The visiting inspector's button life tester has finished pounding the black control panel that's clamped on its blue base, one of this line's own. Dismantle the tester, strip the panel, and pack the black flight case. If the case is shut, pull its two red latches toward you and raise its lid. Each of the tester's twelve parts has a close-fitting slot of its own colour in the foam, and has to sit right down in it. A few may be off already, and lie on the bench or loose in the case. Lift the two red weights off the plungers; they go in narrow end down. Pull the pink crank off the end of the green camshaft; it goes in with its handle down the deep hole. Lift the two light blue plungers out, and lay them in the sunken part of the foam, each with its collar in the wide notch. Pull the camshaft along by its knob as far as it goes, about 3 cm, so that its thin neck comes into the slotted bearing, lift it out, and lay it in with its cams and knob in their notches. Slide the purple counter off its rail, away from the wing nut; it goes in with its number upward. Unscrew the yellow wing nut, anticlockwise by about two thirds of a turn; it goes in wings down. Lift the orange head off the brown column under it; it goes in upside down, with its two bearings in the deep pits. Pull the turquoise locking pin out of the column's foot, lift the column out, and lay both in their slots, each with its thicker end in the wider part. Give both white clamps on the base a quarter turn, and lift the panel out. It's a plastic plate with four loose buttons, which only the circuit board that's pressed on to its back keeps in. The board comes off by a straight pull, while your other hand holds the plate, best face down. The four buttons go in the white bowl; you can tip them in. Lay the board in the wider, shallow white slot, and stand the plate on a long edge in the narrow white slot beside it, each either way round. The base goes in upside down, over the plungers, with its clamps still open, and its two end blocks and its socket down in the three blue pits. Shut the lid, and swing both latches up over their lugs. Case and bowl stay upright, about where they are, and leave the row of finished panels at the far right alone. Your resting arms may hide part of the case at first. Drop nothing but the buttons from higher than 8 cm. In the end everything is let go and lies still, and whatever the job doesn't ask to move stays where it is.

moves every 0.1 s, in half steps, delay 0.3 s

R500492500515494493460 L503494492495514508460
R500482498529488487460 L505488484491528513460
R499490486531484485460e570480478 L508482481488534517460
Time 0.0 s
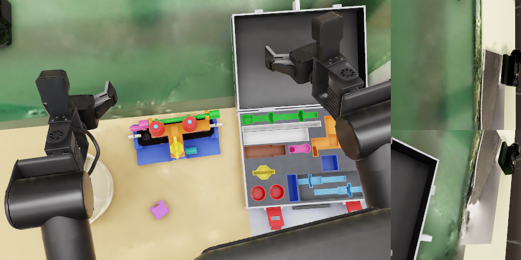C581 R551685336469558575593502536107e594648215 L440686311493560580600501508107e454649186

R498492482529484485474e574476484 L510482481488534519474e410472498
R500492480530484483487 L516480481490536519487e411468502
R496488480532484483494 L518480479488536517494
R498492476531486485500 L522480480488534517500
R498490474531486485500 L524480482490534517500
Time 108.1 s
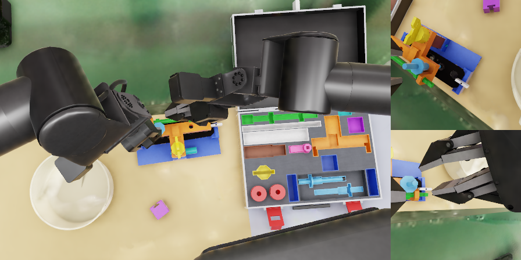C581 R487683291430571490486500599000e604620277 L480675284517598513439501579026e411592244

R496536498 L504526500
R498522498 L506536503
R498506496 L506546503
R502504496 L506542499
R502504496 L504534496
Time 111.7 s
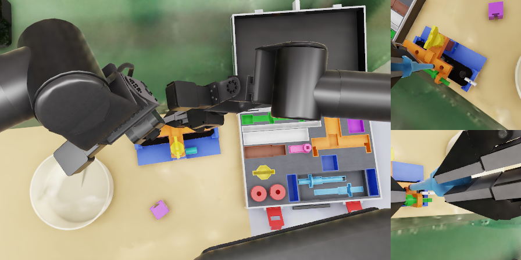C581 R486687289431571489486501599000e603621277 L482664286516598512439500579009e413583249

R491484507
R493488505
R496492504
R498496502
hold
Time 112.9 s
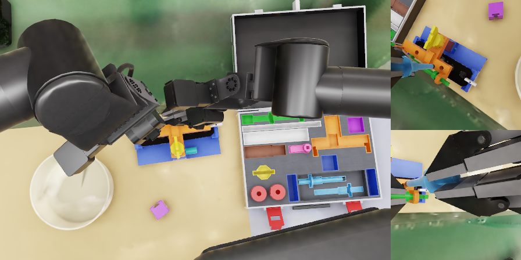C581 R487680290434574492478491597023e604616280 L482664286516598514440499580009e412582248

R539442515527476486500 L512484503536512505492
R525464512517486491500 L510492499520508504492
R527466512517488493500 L512494499516506503492
R541458514521484490500 L515490509526508504492
R533462515517486491500 L516494501520508504492
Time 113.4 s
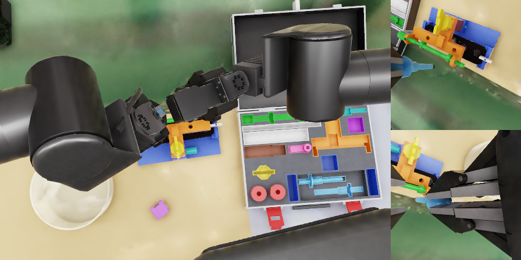C581 R494668293441581496459475588025e607604286 L484660287514591538447474581009e410583245

R533462517517486491500 L518498500520508504492
R543456518521482490500 L523494508528510504492
R535460517517486493500e528466496 L522498500520510504492
R536462519517486493500e529468493 L524498502520510504492
R545456518521484492500 L527494510528510504492
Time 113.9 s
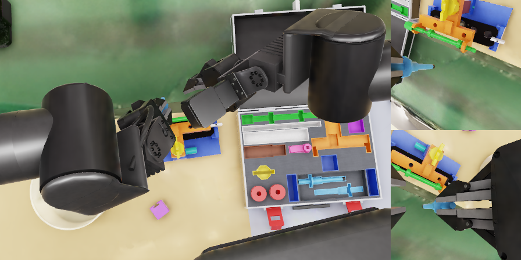C581 R502658297447585502447465577025e612595287 L487657290514582556453456576009e411585246

R537462517517488491500 L524498502520508502492
R537464517517486491500 L528500500520508504492
R544458524523480490500 L531496511530510505492
R532470519517488491500 L528502502520510504492
R532472519517488491500 L526504500518508504492
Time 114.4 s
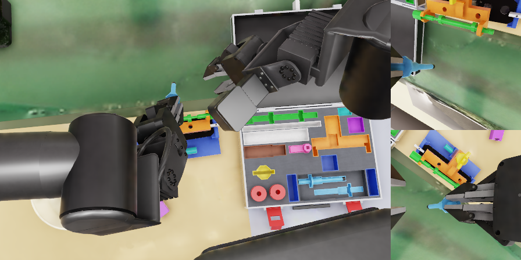C581 R511649301452587509435458563025e620585285 L492655293515569571460439568009e414589248

R540468520523480490500 L535496511530510505492
R544466528527480488500 L541502508534514507492
R538472525527480488500 L541504508534514507492
R530482523527478488500 L539504509534512507492
R524492522525478486500 L537504509534512507492
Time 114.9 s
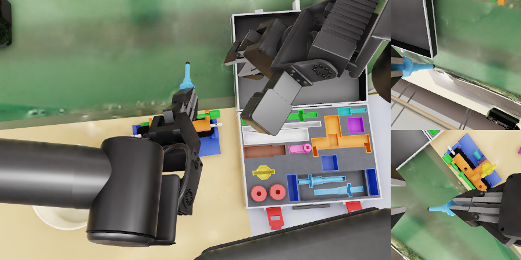C581 R520640306457588519422453542025e626578281 L500654296520549585469421552009e420595252

R515506517525480486500 L538506507532512507492
R506514519527480488500 L536506507532512507492
R503514506513488491500 L533504509534512507492
R502508500 L528506506532512507492
Re500508500 L518506502520508506492
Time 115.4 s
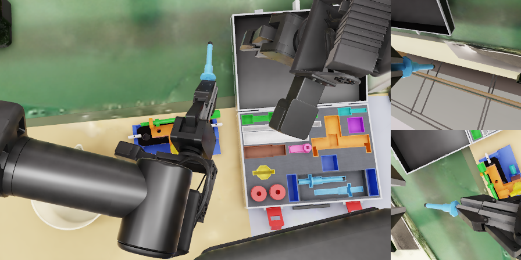C581 R525638312461586533412455513025e630575279 L509653300527521594478406527009e428602256

Re502510498 L514506501518506504492
L516500505524508504492
L516504503522508506492
L510504501512504503492e505520492
L512502501518506502492e505526490
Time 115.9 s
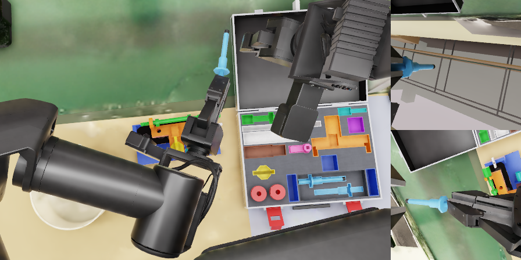C581 R525638312462586533411456511025e629576279 L514653302534501594483402507009e434605259

L510502501528508504492
L508506501520506504492
L508504499522508504492
L508498499532510505492e509522493
L504506498520506506492e503520490
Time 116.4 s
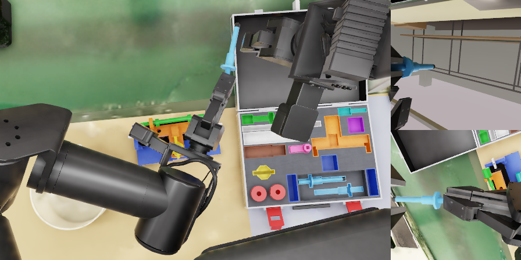C581 R525639312462586533411456511025e629576279 L517653302540485590487401490009e437609258

L500512498
hold
hold
hold
R493516507502500504500
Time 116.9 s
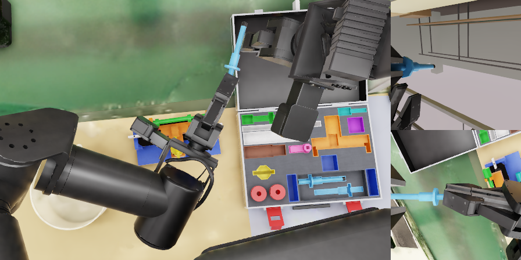C581 R525639312462586533411456511025e629576279 L518653302544474586488403477009e439611258

R487530515503500508500
R491530509
R492526505
R489522507
R490522505
R492518503
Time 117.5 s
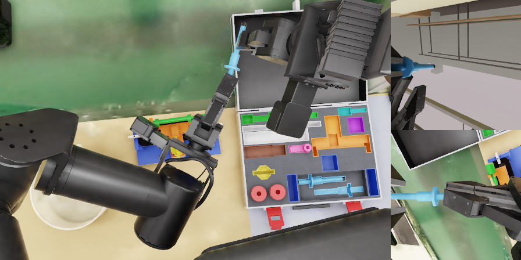C581 R523643315459584535412453511025e628578280 L518653302544474586488403477009e439611258

R492514503
R492514503
R492514503
R492514501
R494510501
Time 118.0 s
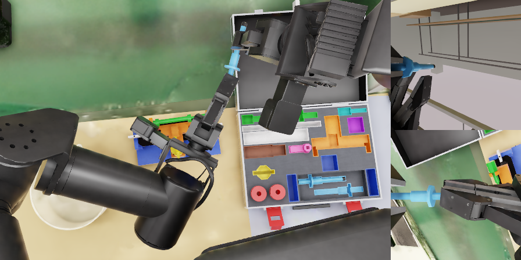C581 R521647316459584535412453511025e626580282 L518653302544474586488403477009e439611258

R496506500
hold
R498502498500500502475
R498502500500500502475
R500502500500500500486
